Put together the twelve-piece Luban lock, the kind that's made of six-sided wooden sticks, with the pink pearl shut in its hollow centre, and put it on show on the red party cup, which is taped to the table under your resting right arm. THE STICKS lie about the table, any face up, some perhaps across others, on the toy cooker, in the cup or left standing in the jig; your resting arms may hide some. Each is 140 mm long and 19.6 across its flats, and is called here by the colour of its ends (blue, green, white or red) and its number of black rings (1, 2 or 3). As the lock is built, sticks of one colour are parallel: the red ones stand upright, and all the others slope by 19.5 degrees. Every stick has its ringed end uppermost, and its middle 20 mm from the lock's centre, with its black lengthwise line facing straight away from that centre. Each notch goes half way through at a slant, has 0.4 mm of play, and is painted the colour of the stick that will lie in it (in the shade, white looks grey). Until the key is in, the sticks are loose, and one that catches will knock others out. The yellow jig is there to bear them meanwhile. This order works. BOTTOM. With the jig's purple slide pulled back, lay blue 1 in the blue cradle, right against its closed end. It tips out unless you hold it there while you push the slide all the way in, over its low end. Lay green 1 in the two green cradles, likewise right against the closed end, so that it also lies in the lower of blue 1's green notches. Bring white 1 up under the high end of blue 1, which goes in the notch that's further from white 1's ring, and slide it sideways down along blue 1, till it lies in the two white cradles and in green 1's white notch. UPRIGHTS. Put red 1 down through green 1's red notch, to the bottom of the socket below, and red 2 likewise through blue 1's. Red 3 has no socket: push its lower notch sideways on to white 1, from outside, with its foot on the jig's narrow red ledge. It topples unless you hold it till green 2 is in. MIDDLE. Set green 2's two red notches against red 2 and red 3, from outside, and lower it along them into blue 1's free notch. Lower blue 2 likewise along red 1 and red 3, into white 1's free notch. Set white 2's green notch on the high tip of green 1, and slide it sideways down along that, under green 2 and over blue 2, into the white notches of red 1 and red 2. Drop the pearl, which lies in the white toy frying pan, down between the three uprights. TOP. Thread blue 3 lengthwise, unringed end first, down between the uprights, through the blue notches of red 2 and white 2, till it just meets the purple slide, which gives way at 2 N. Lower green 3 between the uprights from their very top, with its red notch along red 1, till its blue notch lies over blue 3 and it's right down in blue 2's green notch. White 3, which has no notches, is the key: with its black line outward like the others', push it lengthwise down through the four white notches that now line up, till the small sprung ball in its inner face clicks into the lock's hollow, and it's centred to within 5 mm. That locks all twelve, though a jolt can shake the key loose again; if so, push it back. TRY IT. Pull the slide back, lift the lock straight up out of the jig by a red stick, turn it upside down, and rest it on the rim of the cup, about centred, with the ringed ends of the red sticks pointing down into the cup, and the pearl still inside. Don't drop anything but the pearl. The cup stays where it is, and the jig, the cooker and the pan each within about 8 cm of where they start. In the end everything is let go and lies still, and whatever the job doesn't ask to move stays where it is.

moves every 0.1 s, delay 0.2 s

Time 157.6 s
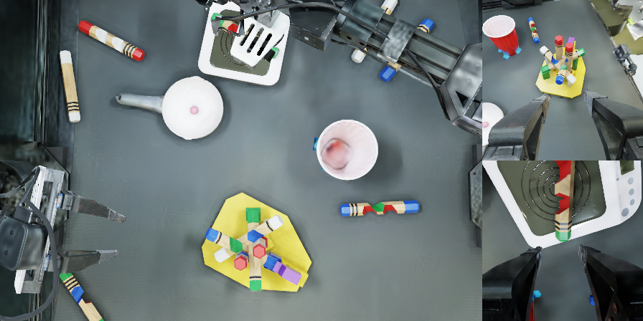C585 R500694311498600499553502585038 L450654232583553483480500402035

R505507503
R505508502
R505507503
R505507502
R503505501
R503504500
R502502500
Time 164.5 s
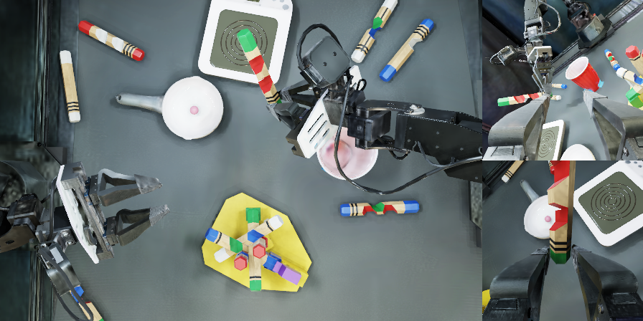C585 R501677282424559528556538573021 L465656246598507517508568427035

R499490478488492516490 L504500504514491503500
R499491478487490514490 L504500503514491503500
R499493477486490513490 L504499502513491503500
R499493478485489511490 L503499503513491504500
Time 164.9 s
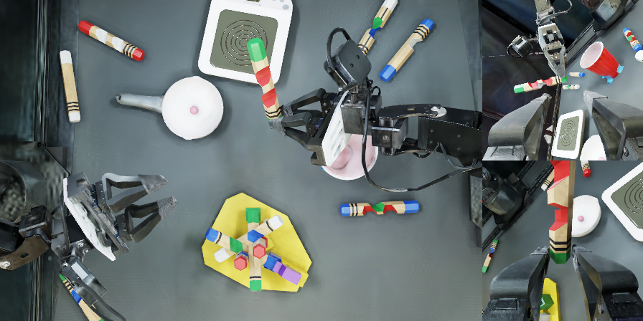C585 R501671275411544514541561568021 L467657248595507530512581443035

R500493478484489510490 L503500503513491504500
R499493478483488509490 L503500503512490504500
R499494478483488507490 L503499502512490504500
R499496480483487505490 L503499501512490505500
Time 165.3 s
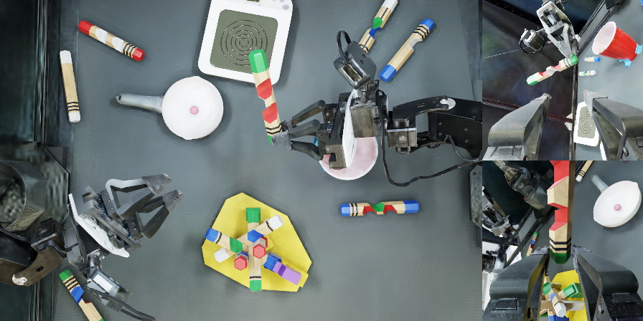C585 R501666267405530495522579558021 L468657250590506543513591460035

R499497480483486504490 L503498502512490505500
R499497482483486503490 L503499503511489505500
R497494482483486503490 L502499504511488505500
R497492482484485503490 L502498504510488505500
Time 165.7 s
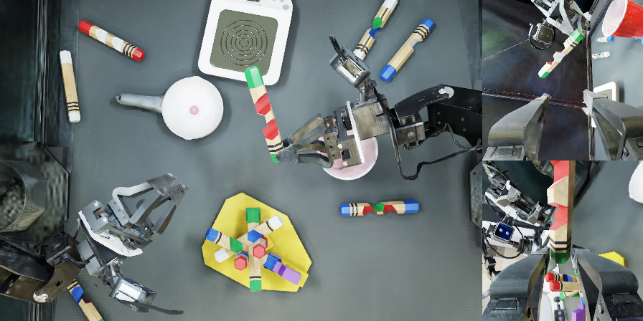C585 R502663260405520475509591540021 L470657252583505556510597477035

R497493483484484502490 L503497504510488505500
R498493485485484501490 L508498509509489505500
R498494486486484500490 L512498514507490504500
R497497491491489500490 L510498513504493502500
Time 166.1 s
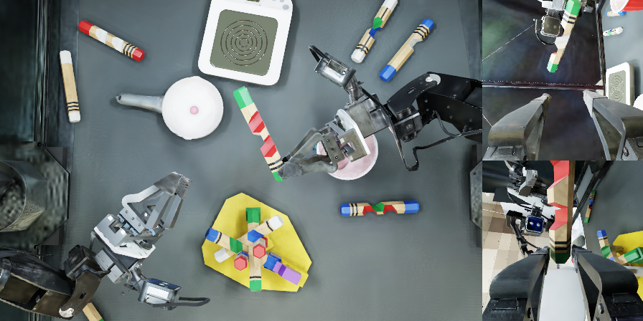C585 R502660253411510455501598521021 L471658253573503568505600491035

R497498492492489499490 L508498512501497500500
R497497492491488499490 L508498511
R497497492492489499490 L508497510
R497497493493490499490 L505497506
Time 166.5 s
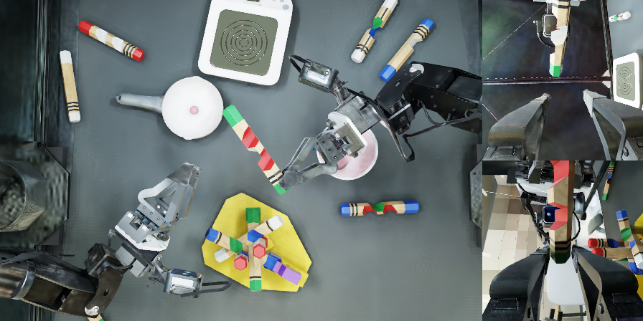C585 R503657249419504441500600508021 L475658258567502574501600497035

R497498494494490499490 L503497501
R497498493494490500490 L501497500
R498498493494490500490 L500497500
R497500495496493499490 L500497500
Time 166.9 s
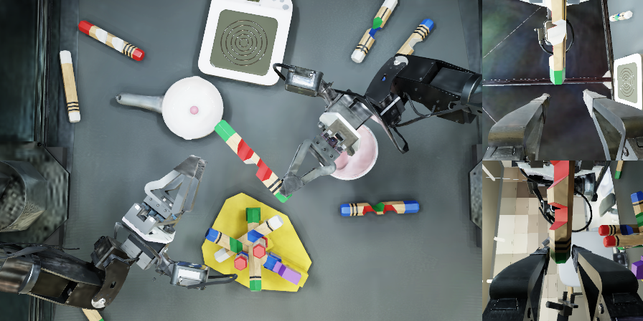C585 R503656246427500431501600499021 L477658260567502574501600497035

R497501497498496500490 L499496499
R496502499 L499494498
R496502499 L499494498
R496502500 L498494499
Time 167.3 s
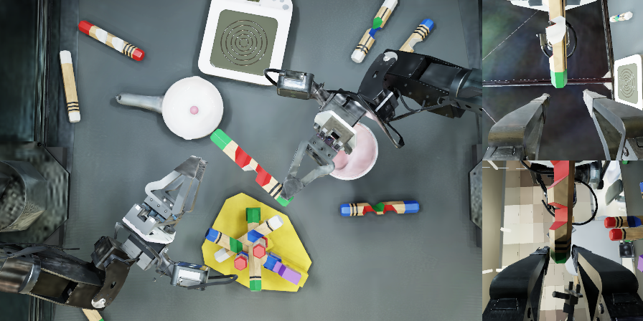C585 R503655245432498427503600495021 L477658259567502574501600497035

R496502499 L499496500
R497501500 L499495500
R498500499 L498496499
R498500498 L499496498
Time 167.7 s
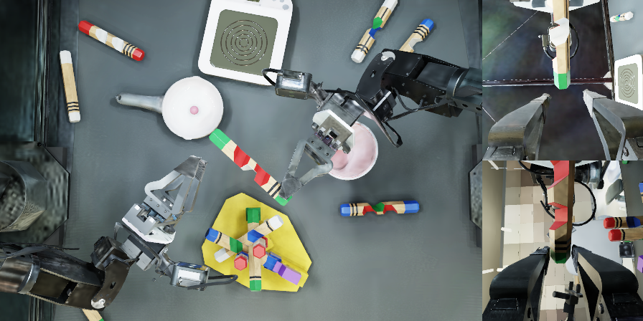C585 R503655245432498426503600494021 L477658259567502574501600497035

R499500498 L499497499
L499498499
hold
hold
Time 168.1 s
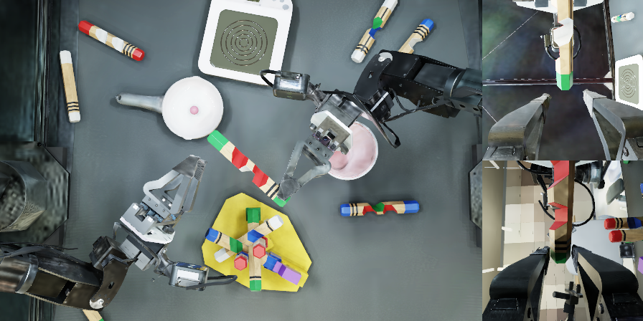C585 R502655245433497426502600494021 L477657260567501574502600496035

hold
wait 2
L505500506499501499500
L509501511
L509501512
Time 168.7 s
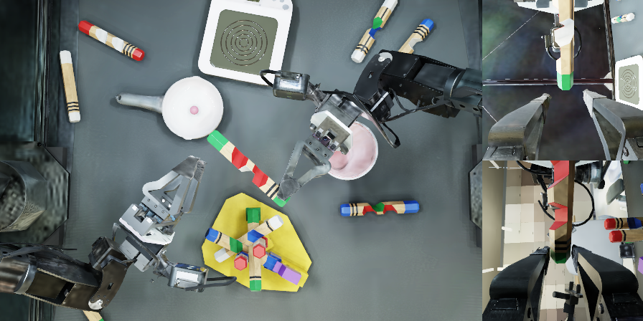C585 R502655245433497426502600494021 L477657259568501574502600496035

L508501513
L508501510
L508501509
L508502508
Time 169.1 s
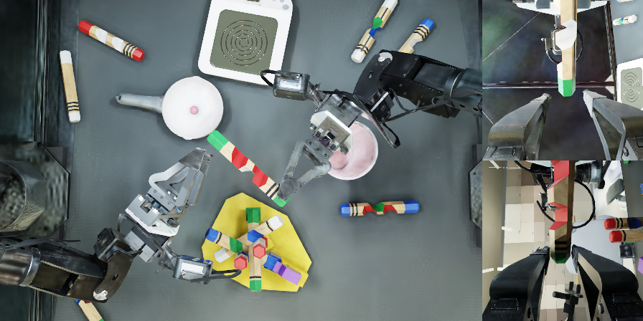C585 R502655245433497426502600494021 L479656262568501573502600496035

L508503508
L509504508
L508504508
L505503506
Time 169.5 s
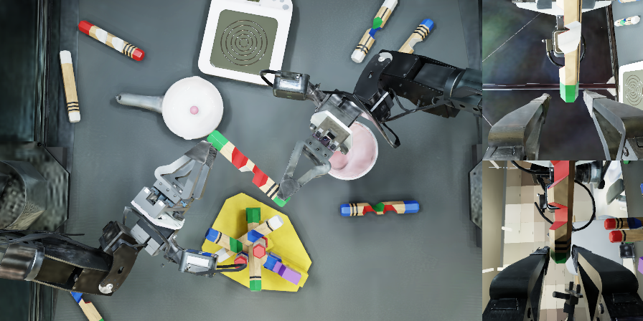C585 R502655245433497426502600494021 L481656264569501573503600496035

L503502503
L502503502
L502503502
L502503502
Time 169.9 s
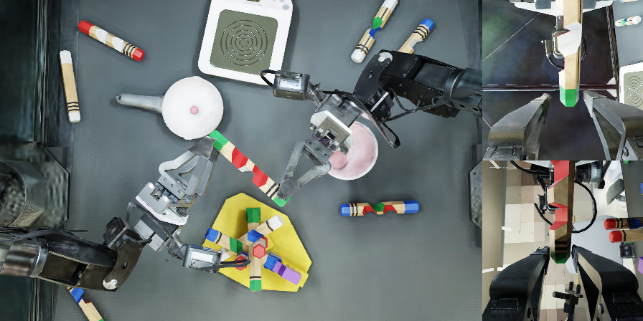C585 R502655245433497426502600494021 L482656266568501573503600496035

L502503502
L501502502
hold
hold
hold
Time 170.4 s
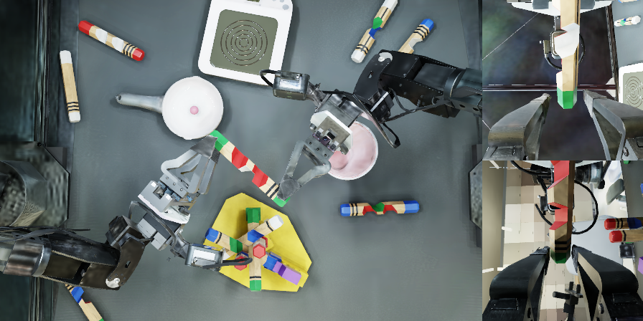C585 R502655245433497426502600494022 L483657266568501573503600496035

hold
L500500500500500501464
L500500500500500501464
L500500500500500501479
L500500499500500501479
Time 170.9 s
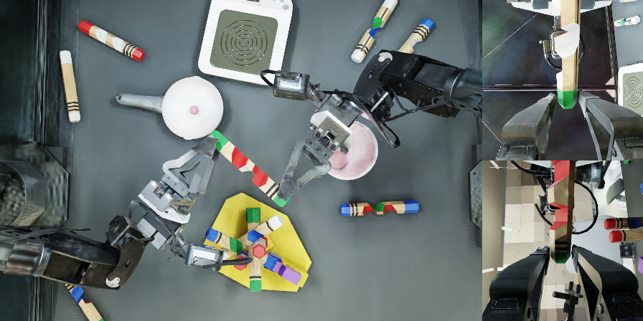C585 R502655245433497426502600494021 L483657266568502573503600495022

L500499500500500500479
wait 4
R500500500500500500515
R500500500500500500515
R500500500500500500512
hold
hold
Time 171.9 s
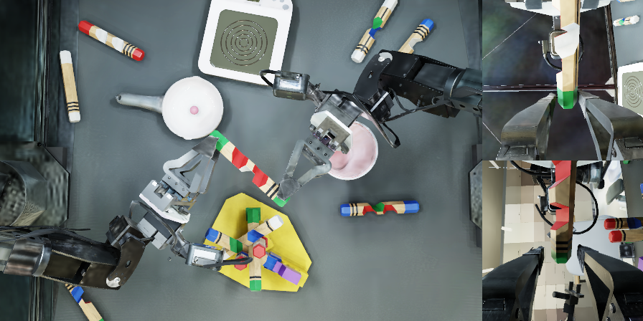C585 R502655245433497426502600494034 L483657266568502573502600495022

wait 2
R507500508
R514500516
R520501521501503501500 L499499500
R522501523502505501500 L498498500
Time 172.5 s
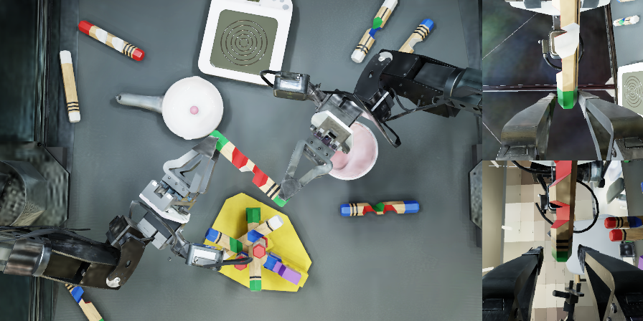C585 R503655245433497425502600494035 L483657266568502573502600495022

R521501515505509503500 L496499498498503499490
R518502506508512504500 L494502497496506499490
R513502499509513504500 L491510493492512499490
R510502497509513504500 L490515490489516500490
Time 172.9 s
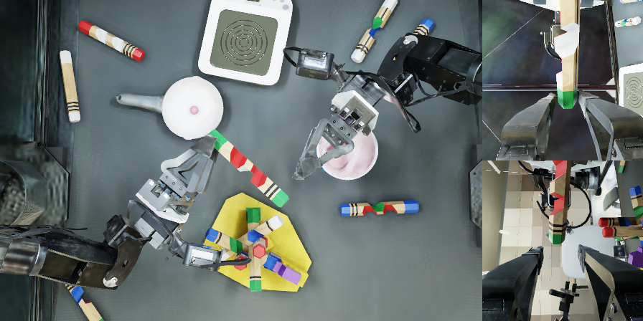C585 R509655252428498431498600499035 L482656266569502572504600494022

R509502497510513504500 L489517488487517500490
R509503496511513504500 L488519487487517501490
R509504493511512503500 L487520487486516501490
R509504493511511503500 L487522487485515502490
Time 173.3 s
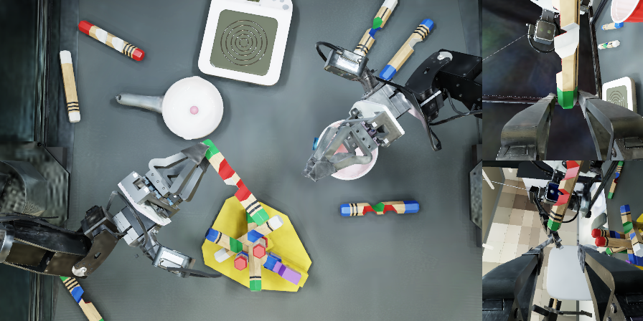C585 R512654252418500443491599513035 L479659262581508557504598480022

R509505494512510502500 L486523487484514504490
R509504494512510502500 L485523486484514505490
R509505494513510502500 L484524486483513506490
R510506493513509502500 L484526484483512506490
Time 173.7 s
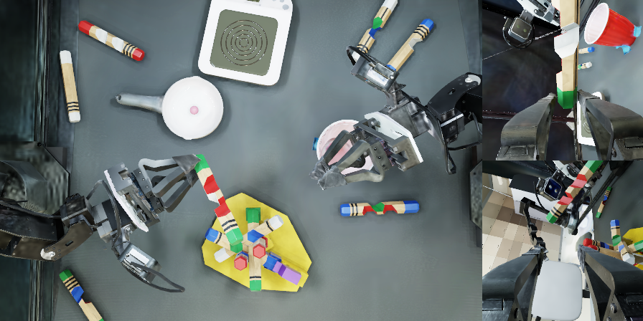C585 R515653251411503455488594531035 L475664257591518538499592461022

R510507493513509501500 L484527484483511508490
R510507494513508501500 L483527483483511510490
R510508494513508501500 L483527483483510512490
R510508494514508500500 L482528483483509513490
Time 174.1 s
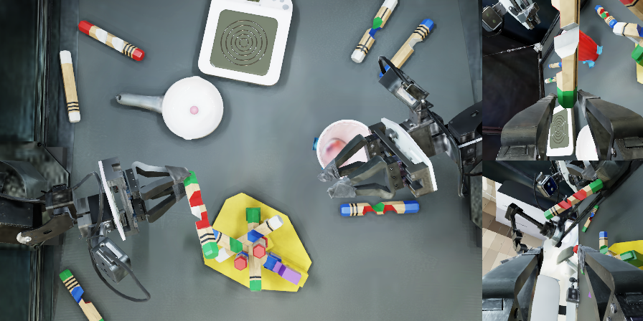C585 R517653249406505467487586549035 L471669251594528519488581443022

R511508493514507499500 L482527482484508515490
R511509493514506499500 L482528482486507516490
R512510493514506498500 L481529482487506519490
R512510493514506498500 L481530482487506521490
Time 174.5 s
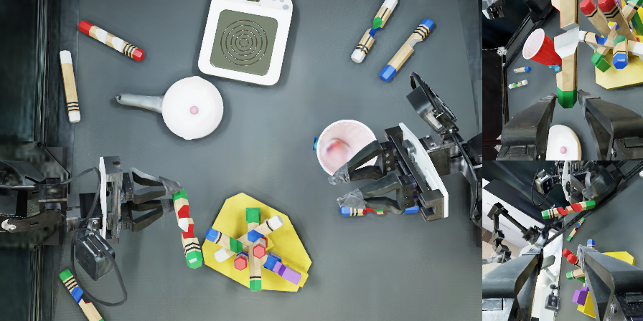C585 R521652247403506477489574566035 L466676245591542501471565429022

R512510492514505497500 L482529482488504522490
R512509492514504496500 L483526481490504523490
R513511491515503494500 L484524481494504523490
R514512491515503494500 L484522482497505523490
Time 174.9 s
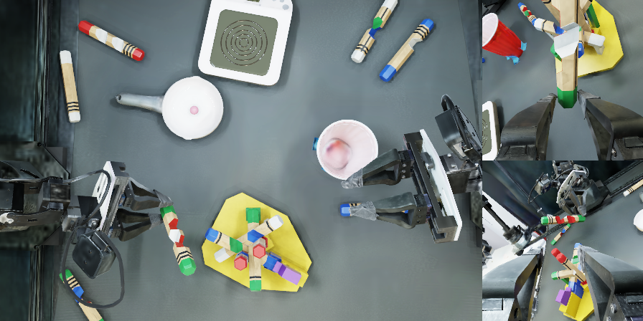C585 R524651245401508486494559581035 L459685238579561487454544423022

R514512491515501493500 L485520483498506523490
R515512490514500491500 L485519483499505524490
R515511491515499490500 L485519484501504524490
R515510490515498489500 L485518484502504524490
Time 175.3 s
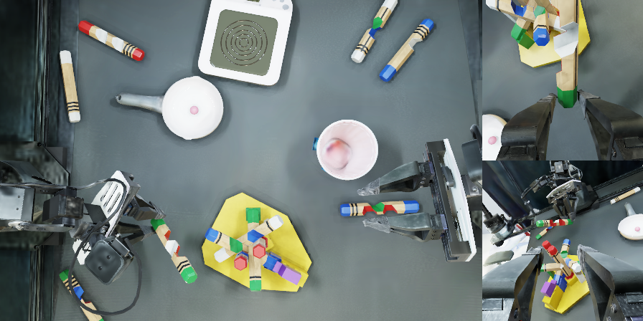C585 R529651242401514491498540591035 L453692233559578481441526423022

R513507490514497489500 L485517485504505523490
R512504490514495488500 L486516486506505523490
R512503491513494488500 L486516486508505522490
R512503491511493487500 L486515487509505522490
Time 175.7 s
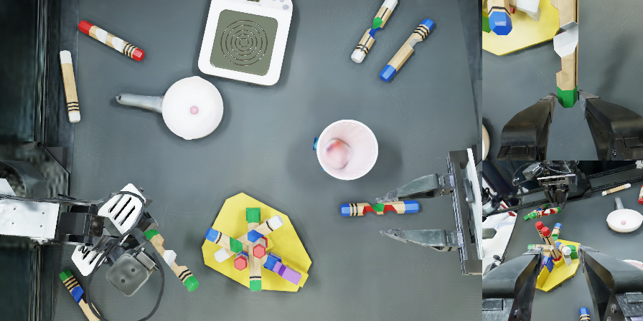C585 R535653239404526493499522597035 L449697229535592482434511426022

R512504491508492486500 L486517488510505521490
R511503489506492486500 L486519489512505520490
R506502493502495490500 L490514491508503513490
R503502495502497493500 L493514494505502508490
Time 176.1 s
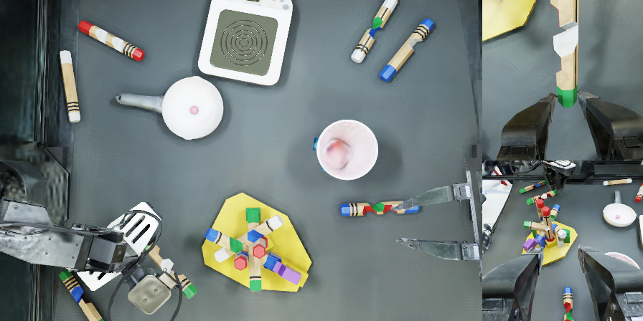C585 R541653236409540490491506599035 L444702225511599492429502430022

R502503497502497494500 L495515497503501505490
R501503498503497494500 L496516497502501504490
R501503498502498495500 L496514496501501503490
R500502500501499495500 L495513497501501503490
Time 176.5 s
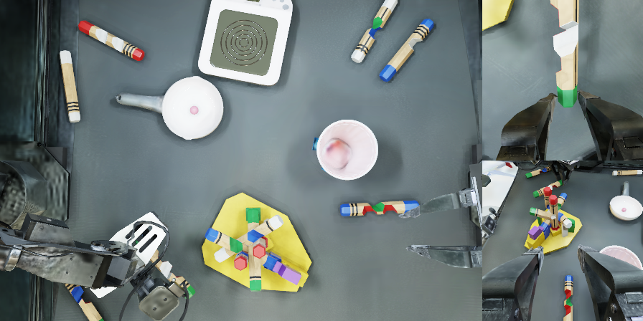C585 R543653234413547486485503599035 L443706224503600498427501431022

R500503500501499496500 L494513497501501504490
R499502501502499496500 L492514498502501504490
R498502502501500496500 L492512499501500504490
R497503502501501497500 L493508499501500504490
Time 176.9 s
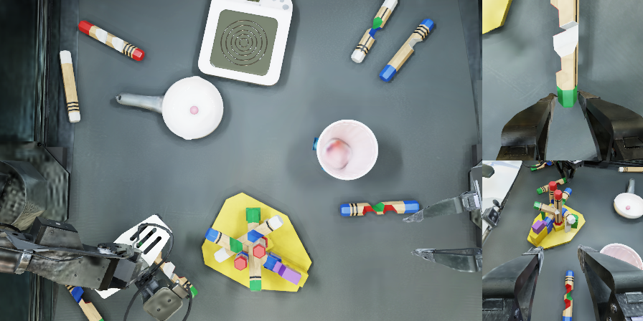C585 R544653233415551484482502598035 L443709223502600499427501432022

R497503503 L494505500501500503490
R497504502 L495504500
R497504501 L495504500
R497503501 L495504499
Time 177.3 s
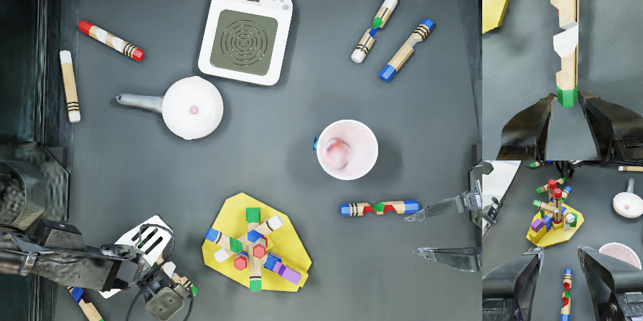C585 R545652233416552484482501598035 L443711223502600500427501432022

R498502501 L495504499
L495504499
L494505499500500503490
L495503499
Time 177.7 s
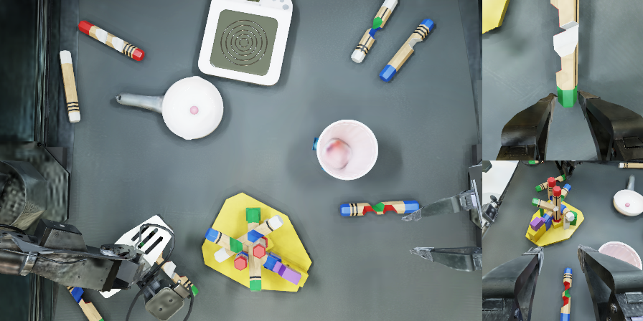C585 R544653233417553484482501598035 L443711224502600500427501432022

L496502499
L497501499
L497502500
L498501501
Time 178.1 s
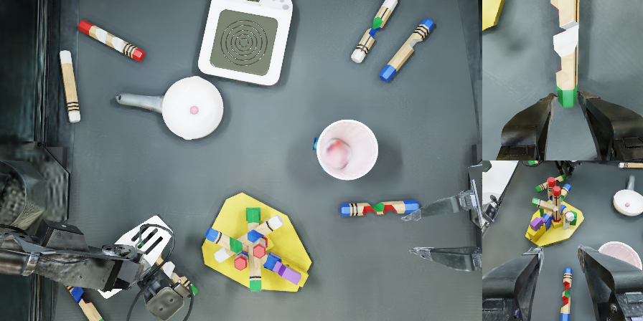C585 R544653233417553485482501598035 L443711223500600500427500431022

L499501501
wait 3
L500503501
L500506501
L500507501
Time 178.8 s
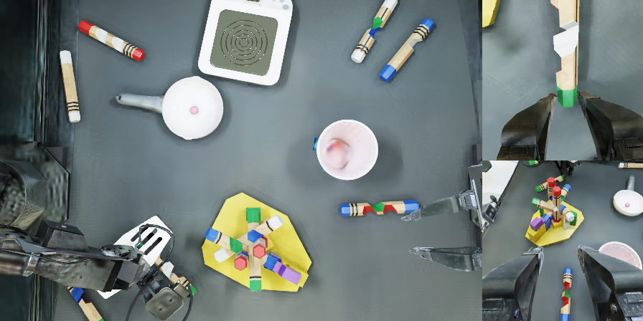C585 R544653233417553485482501598035 L442712223500600500427499432022

L500507501
L501507501500500501490
L500507501
L501504501
